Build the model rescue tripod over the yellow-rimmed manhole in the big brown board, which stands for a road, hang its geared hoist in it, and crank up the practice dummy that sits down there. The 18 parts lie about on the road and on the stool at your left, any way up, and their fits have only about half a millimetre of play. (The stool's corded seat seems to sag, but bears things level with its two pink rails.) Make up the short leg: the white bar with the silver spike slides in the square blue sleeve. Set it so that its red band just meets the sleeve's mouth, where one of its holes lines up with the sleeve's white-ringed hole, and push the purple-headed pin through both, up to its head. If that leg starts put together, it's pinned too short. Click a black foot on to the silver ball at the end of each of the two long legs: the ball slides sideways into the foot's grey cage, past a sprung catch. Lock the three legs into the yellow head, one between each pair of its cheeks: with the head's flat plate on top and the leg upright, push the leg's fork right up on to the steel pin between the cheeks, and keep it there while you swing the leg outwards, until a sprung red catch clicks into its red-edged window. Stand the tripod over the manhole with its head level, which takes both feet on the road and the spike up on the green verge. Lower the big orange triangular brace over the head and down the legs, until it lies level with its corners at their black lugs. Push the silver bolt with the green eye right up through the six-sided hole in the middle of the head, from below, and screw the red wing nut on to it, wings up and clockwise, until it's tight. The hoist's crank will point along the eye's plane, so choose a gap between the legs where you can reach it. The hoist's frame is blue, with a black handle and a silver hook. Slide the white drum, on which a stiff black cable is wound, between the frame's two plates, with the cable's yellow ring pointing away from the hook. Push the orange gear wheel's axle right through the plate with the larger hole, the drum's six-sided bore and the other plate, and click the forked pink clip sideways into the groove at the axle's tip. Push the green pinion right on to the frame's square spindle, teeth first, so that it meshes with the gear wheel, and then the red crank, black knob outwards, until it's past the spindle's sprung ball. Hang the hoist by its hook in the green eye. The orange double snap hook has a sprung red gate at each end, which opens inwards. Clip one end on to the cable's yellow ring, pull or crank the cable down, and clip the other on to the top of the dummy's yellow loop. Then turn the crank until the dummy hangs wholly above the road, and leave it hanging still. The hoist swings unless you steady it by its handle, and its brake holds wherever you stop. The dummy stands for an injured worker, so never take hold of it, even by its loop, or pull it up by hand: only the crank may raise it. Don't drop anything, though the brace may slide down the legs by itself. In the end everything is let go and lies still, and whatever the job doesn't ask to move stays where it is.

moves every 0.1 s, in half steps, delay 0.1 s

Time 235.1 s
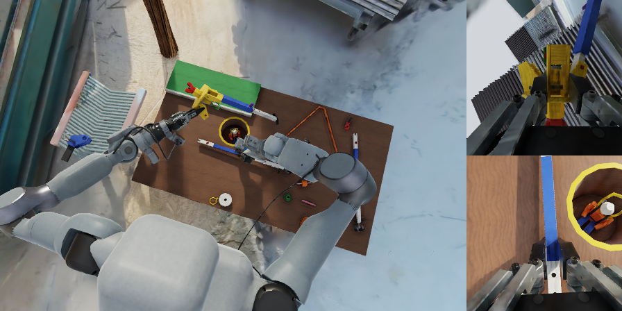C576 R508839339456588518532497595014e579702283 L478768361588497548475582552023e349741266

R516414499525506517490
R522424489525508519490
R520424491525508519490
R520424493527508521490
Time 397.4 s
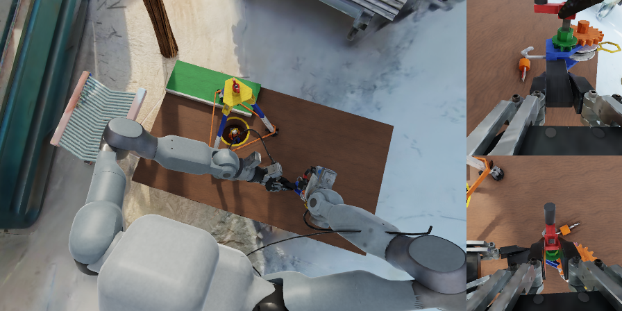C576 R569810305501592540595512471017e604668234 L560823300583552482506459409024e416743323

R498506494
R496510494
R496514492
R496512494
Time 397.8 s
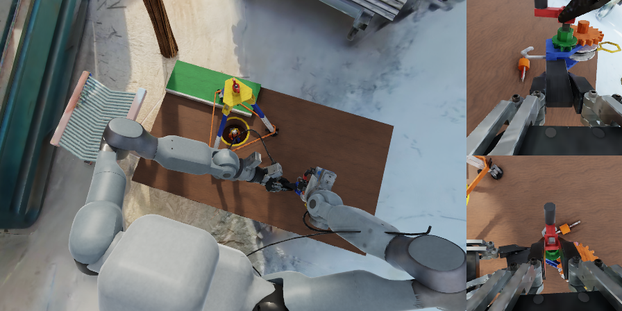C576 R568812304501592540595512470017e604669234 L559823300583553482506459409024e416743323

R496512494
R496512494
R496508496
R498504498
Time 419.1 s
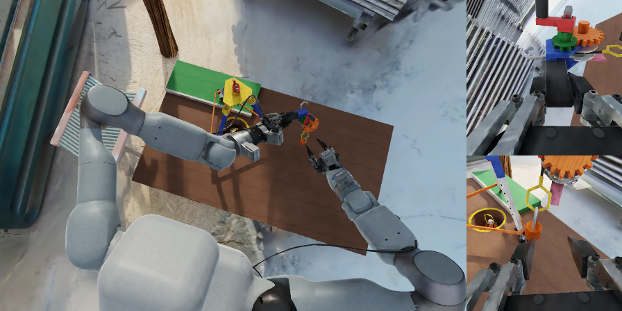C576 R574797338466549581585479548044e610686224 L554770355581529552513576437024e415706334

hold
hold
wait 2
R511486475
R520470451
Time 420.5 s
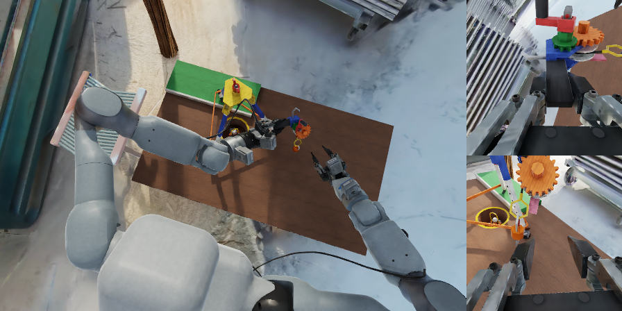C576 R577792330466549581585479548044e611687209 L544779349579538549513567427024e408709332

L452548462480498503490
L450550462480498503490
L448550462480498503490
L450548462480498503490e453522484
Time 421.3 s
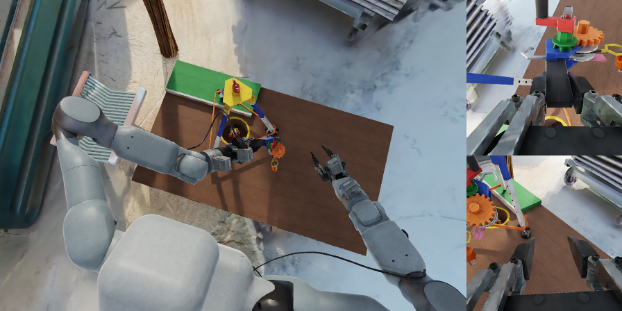C576 R577792329466549581585479548044e611687209 L525796336575553541514547413024e392714327

L442538465482492505490
L442536465482492505490
L438532467482492503490
L436530467482490503490e447510468
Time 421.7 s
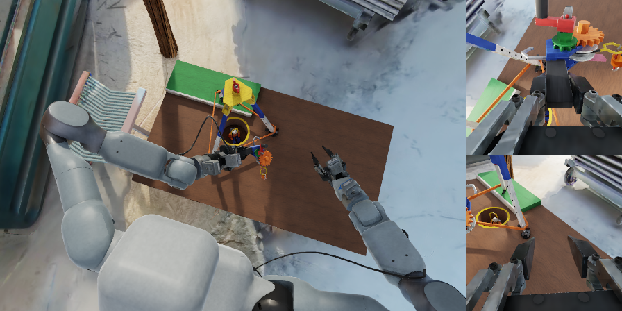C576 R577792329466549581585479548044e611687209 L512804330570560538519536409024e383715322

L436530465482490505490e448510466
L438528465484490505490
L437526469484490505490
L434528467484490505490
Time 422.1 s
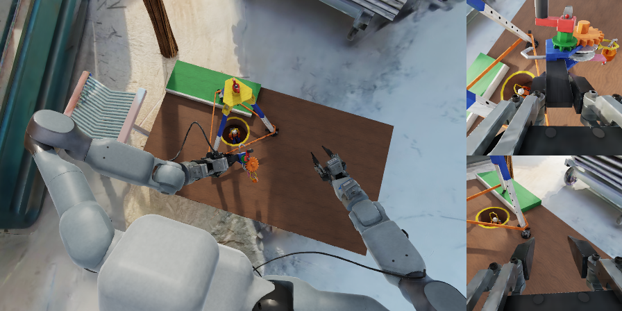C576 R577792329466549581585479548044e611687209 L500809324566566537524528407024e374716317

L433524471486490507490
L431522473488490509490
L431520475490490508490
L429520479492488508490e454498456
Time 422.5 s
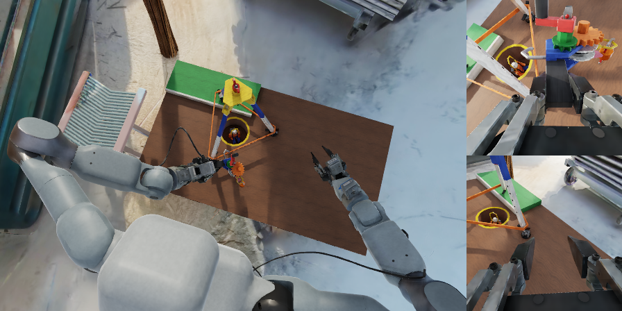C576 R577792329466549581585479548044e611687209 L487814320560572536530522407024e366714310

L427518481494488510490e454498454
L429516483494490510490
L432512491498492510490
L426512497503492512490
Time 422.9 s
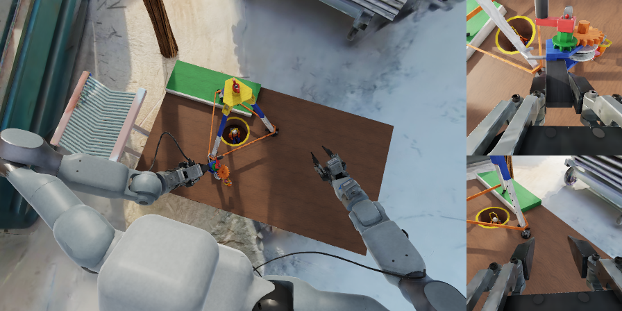C576 R577792329466549581585479548044e611687209 L470817318550577539536523409024e357712301

L426510499505492514490
L428506511511496516490
L433502523515502517490
L437502527517502515490
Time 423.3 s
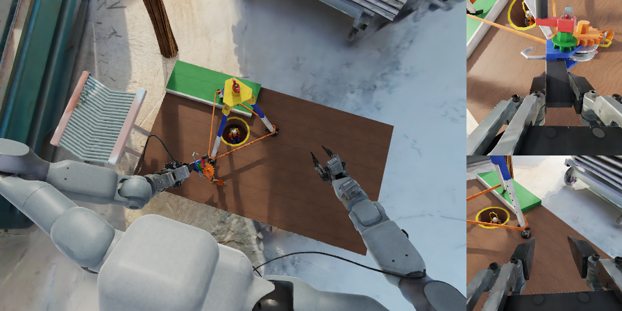C576 R577792329466549581585479548044e611687209 L456818322541578547534535413024e351709294

L446494536521504515490
L446490544525506519490
L464492536519504513490
L477490531516504509490
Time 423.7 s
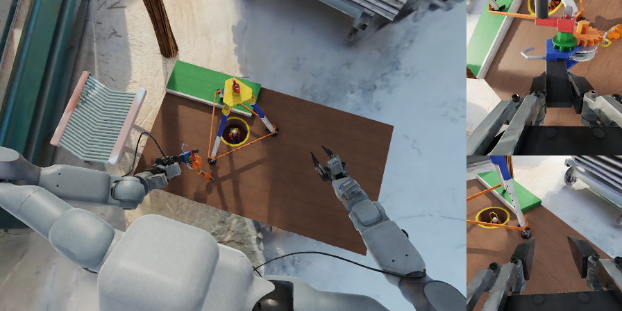C576 R577792329466549581585479548044e611687209 L448816328536575556527549417024e349707291

L484486535519506511490
L482486537519506511490
L489492521510504506490
L491494518508504504490
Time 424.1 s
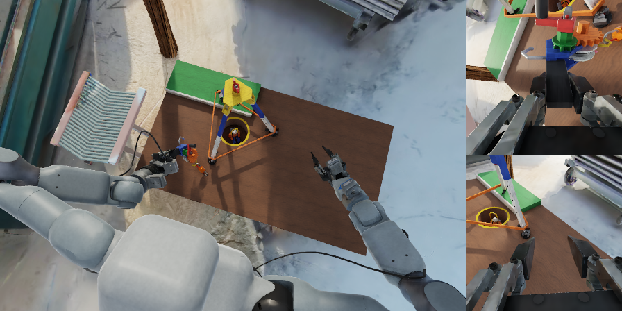C576 R577792329466549581585479548044e611687209 L446813334534570563521559422024e349706290

L493492520510504506490
L491492520510504506490
L495494514508504504490
L493496512506502504490
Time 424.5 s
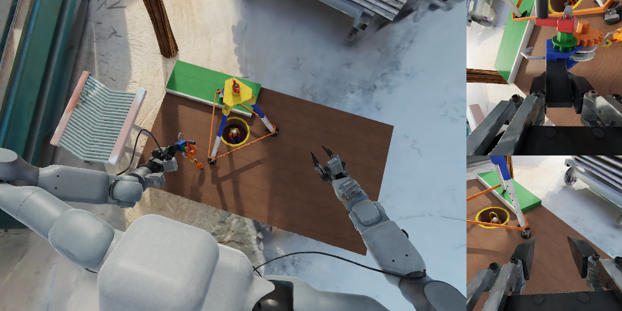C576 R577792329466549581585479548044e611687209 L446811338535567566517564425024e348706290

L495496512506500504490
L495496512506502504490
L496498508506502504490
L494498510504502504490
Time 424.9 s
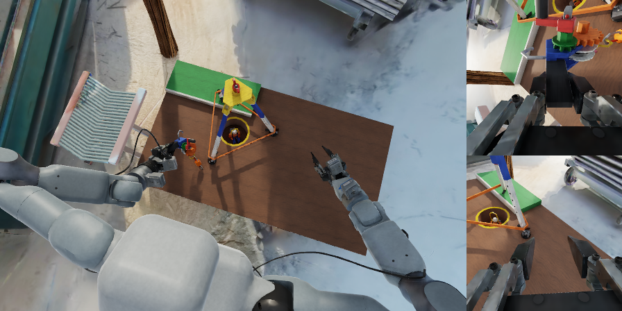C576 R577792329466549581585479548044e611687209 L445810340534564568515568428024e348706290

L496500506
L494498504
L494500502
Le504498506
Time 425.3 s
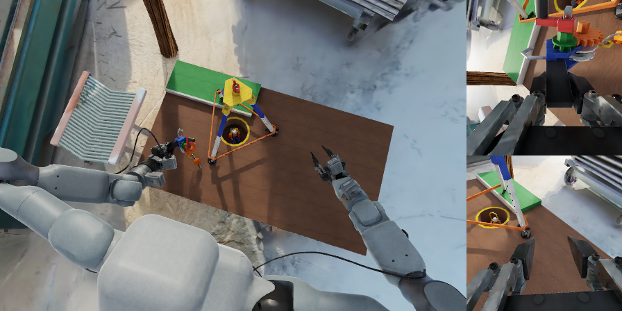C576 R577792329466549581585479548044e611687209 L445810341534564568514569429024e348706290

hold
hold
hold
L499486522514506505490
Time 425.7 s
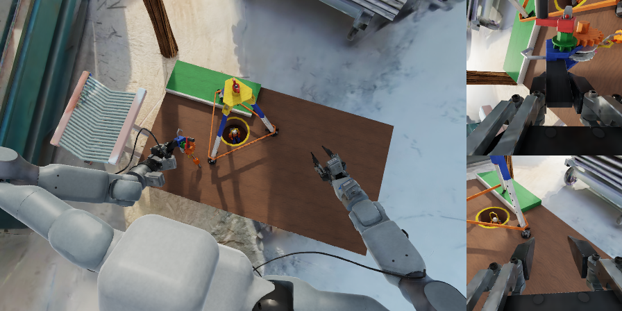C576 R577792329466549581585479548044e611687209 L445809341534563569513570430024e349705291

R500502500 L498470544528512509490
R500502500 L498462552535512512490
R500500502 L498462546533512513490
L510458540533514511490
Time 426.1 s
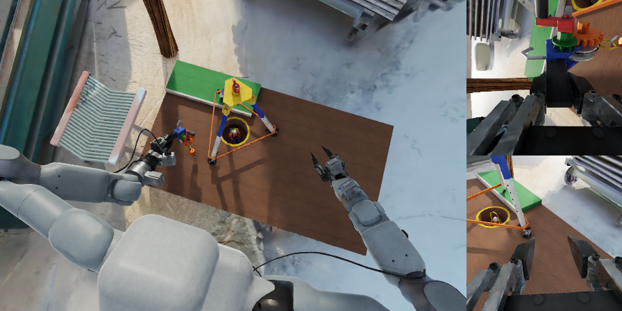C576 R577792329466549580585479548044e611687209 L446802350537550578503583445024e350705292

L508454538533514511490
L516450533533514511490
L516448533535512510490
L519448531534514508490
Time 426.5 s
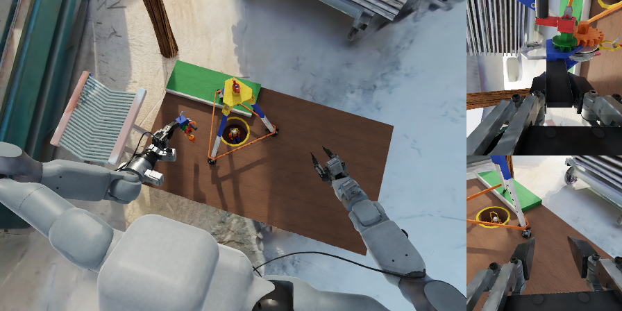C576 R577792329466549580585479548044e611687209 L449791357542533584492594467024e351705294

L519450531532514509490
L518448533533514511490
L520446533535514510490
L522468547520508503490
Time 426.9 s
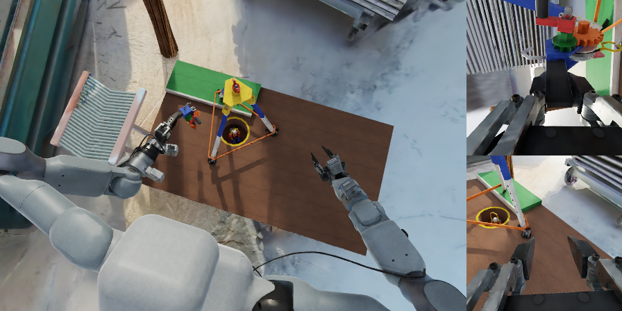C576 R577792330466549581585479548044e611687209 L454780363550516585484598491024e353705298

L527490559506504496490
L536508554496500490490
L540524542487498489490
L553522514496506492490e531532533
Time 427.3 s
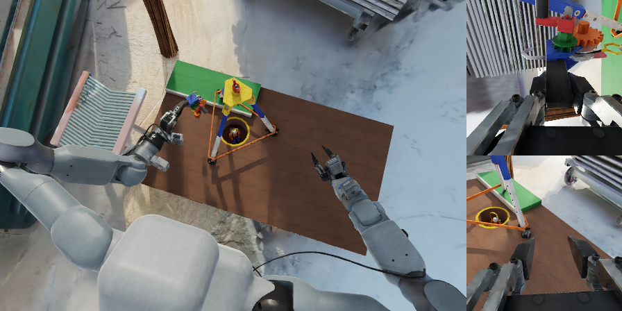C576 R577792330466549581585479548044e611687209 L463782372553515584490599488024e359708305

L560510497508510496490e533536531
L564512489512512497490
L564512489514512497490
L562510491514512499490
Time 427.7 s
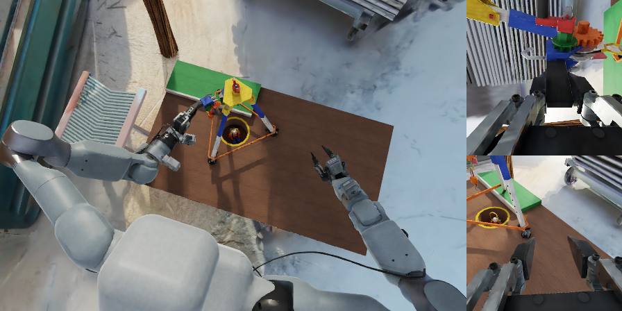C576 R577792330466549581585479548044e611687209 L474783370559508580492600496024e366714311

L562510491512512499490
L564508491512512497490
L564510491514512497490
L552500490510512498490
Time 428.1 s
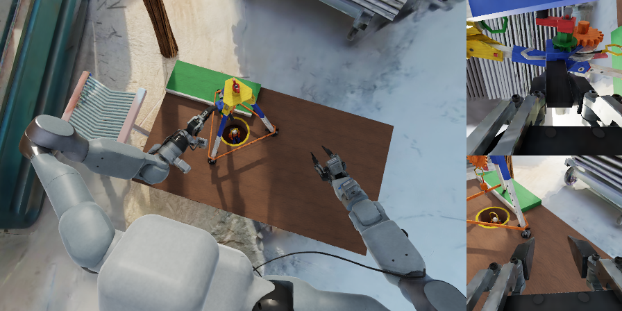C576 R577792330466549581585479548044e611687209 L488785368567500575494600505024e374719316

L538488488504514498490e506506504
L514474489498512496490e482484491
L494468494496508496490
L492468492494508496490
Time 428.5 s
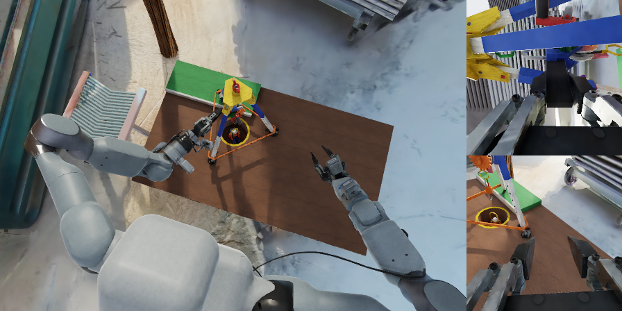C576 R577792330466549581585479548044e611687209 L492781365573499568497600504024e375718317

L496480494496504498490
L496484496498502498490
L496486494498504500490
L494484494498504500490
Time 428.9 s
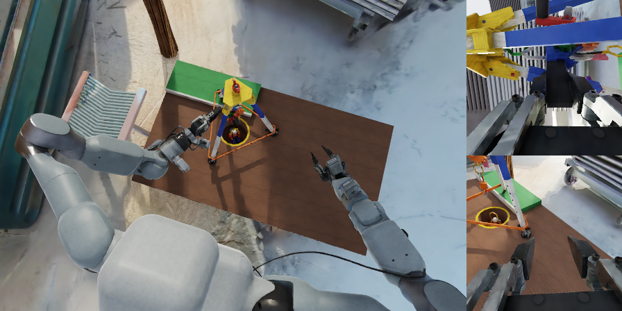C576 R577792330466549581585479548044e611687209 L491778365575500566498600502024e371714315

L496486496498504498490
L498488494
L496490496498502500490
L498488496496502498490
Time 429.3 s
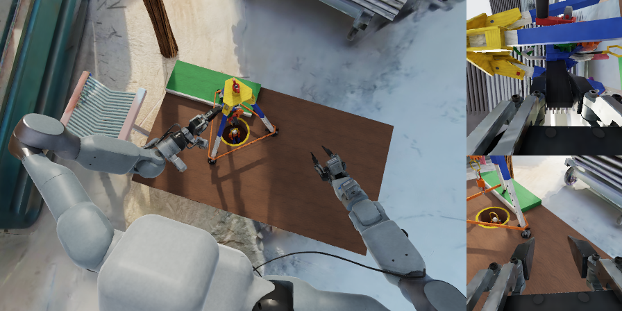C576 R577792330466549581585479548044e611687209 L491776364576501565499600500024e369712314

L498488498
L498494498
Le492502492
hold
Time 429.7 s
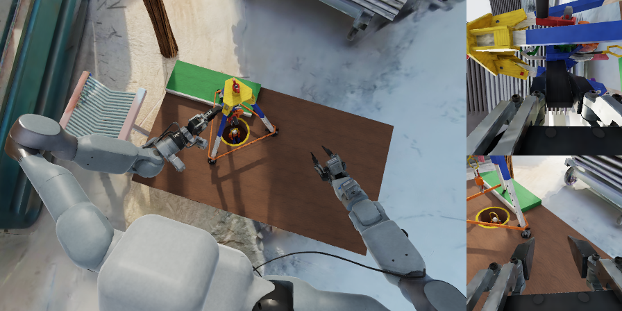C576 R577792330466549581585479548044e611687209 L490775364576501565499600499024e368711313

hold
hold
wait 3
L504498500500502502490
L508496502
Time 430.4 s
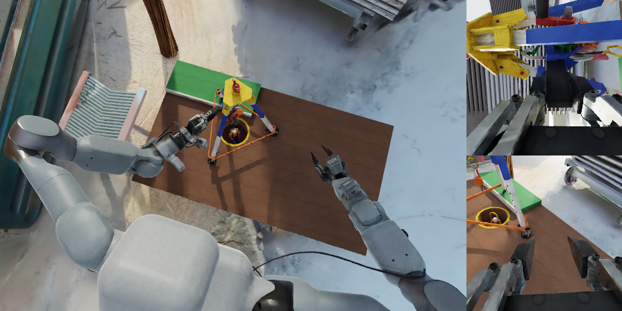C576 R577792330466549581585479548044e611687209 L491775363577501564499600499024e368712313

L510494504
L508496502
L508498504
L508498506
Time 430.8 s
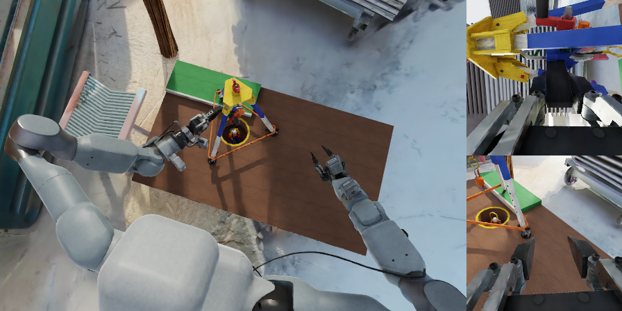C576 R577792330466549581585479548044e611687209 L492774364577502564499600499024e369711313

L510498508
L506500508
L506500508
L508502508
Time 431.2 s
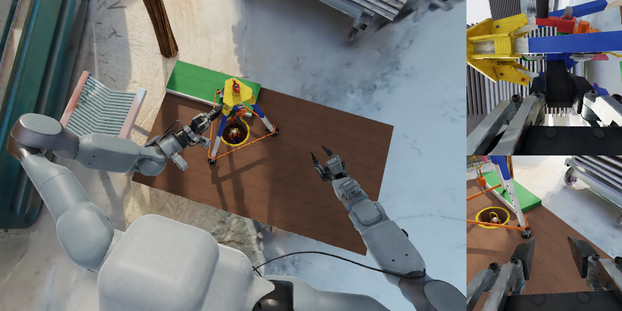C576 R577792330466549581585479548044e611687209 L494774364577501564499600499024e370712315

L508502508
L506502506
L504506506
L504508506
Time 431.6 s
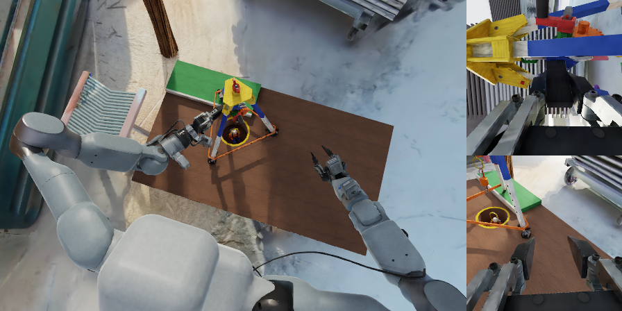C576 R577792330466549581585479548044e611687209 L495774365577501564499600499024e371712315

L502510506
L500510504
L500512504
L500512504
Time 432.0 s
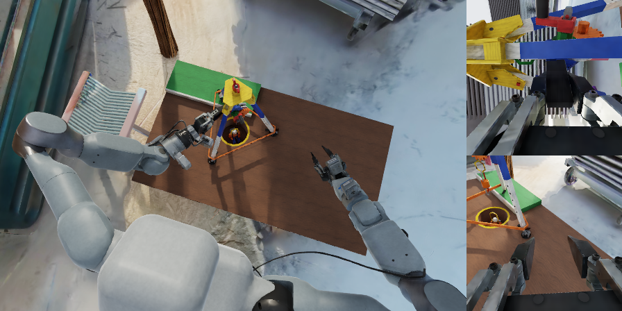C576 R577792330466549581585479548044e611687209 L496776365577502564499600499024e372714316

L500508504e498512496
L498508504e496512494
L496510504
L496512504
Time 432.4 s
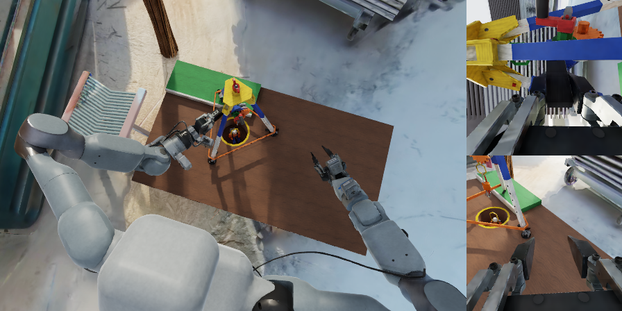C576 R577792330466549581585479548044e611687209 L496778365577502564499600499024e372715315

L500508502
L502506502
L500510502
L500512502
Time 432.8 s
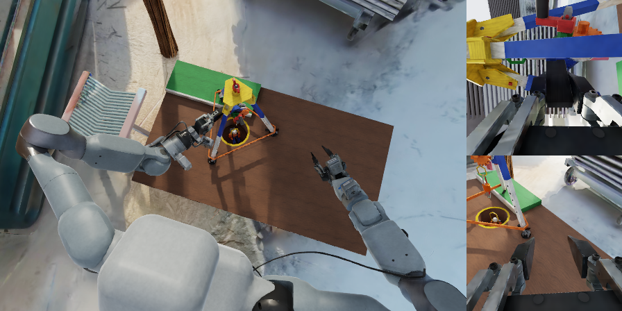C576 R577792330466549581585479548044e611687209 L496779365577501564499600500024e372716316

L500512502
L500500500
L500500500500500500490
hold
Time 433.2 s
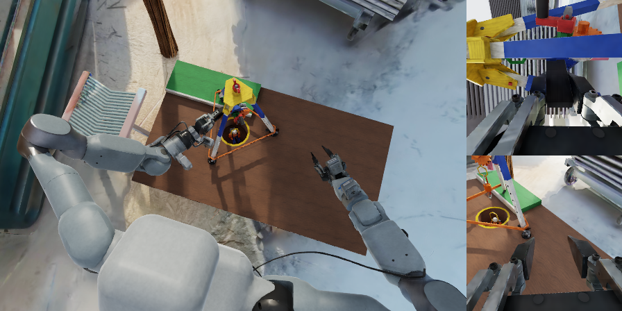C576 R577792330466549581585479548044e611687209 L496779365577501564499600500024e373717316

hold
hold
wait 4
L500502500500500500518
L500502500500500500518
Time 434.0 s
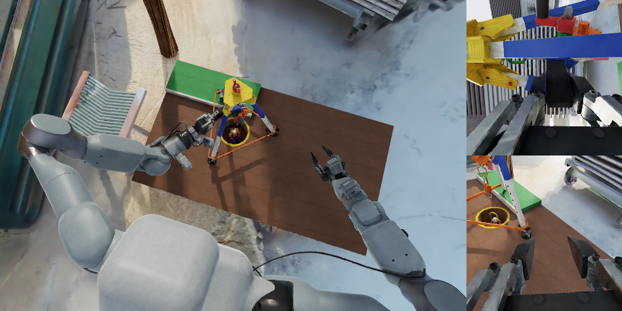C576 R577792330466549581585479548044e611687209 L496779365577500564500600500025e373717316

L500500500500500500516
L500502500500500500505
hold
hold
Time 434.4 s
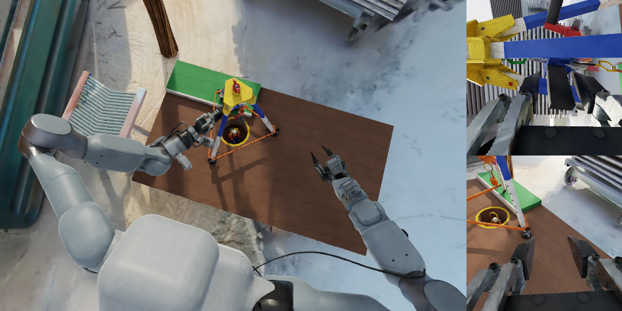C576 R577792330466549581585479548044e611687209 L496779365577500564500600500040e373717316

hold
hold
hold
hold
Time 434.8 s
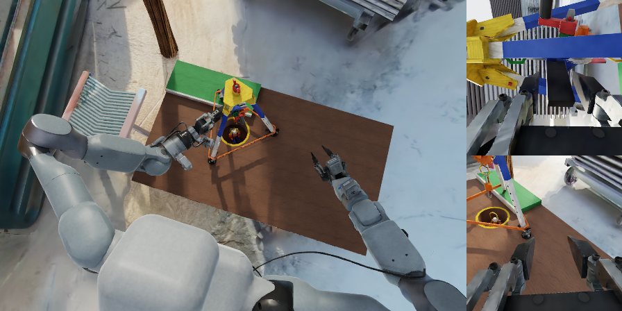C576 R577792330466549581585479548044e611687209 L496779365577500564500600500040e373717316

hold
hold
hold
hold
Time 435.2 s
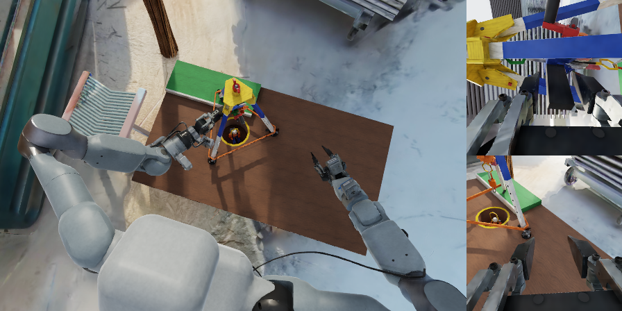C576 R577792330466549581585479548044e611687209 L496779365577500564500600500040e373717316

hold
hold
R488502503505492488500
R476506507511484475500
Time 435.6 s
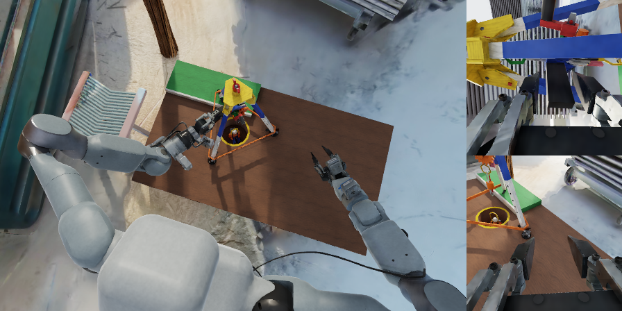C576 R577792330467549581583475549044e611687211 L496779365577500564500600500040e373717316

R464508508511480471500
R462506508511480471500
R462506508513482471500
R462508506513482471500
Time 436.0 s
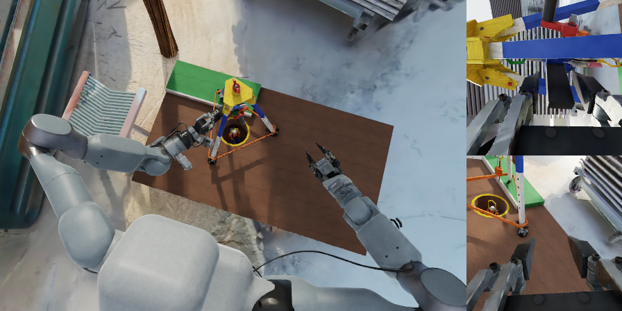C576 R571793333466548581566450557044e610685218 L496779365577500564500600500040e373717316

R462508506511480471500
R464506508513480471500
R464506508513480471500e499502526
R462510506511482471500
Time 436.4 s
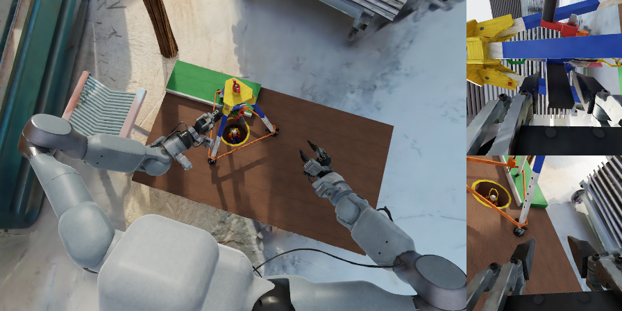C576 R565795334466548580544433559044e610684225 L496779365577500564500600500040e373717316

R464506508513482471500
R462506508513480471500
R464508506513480471500
R464506508513480469500
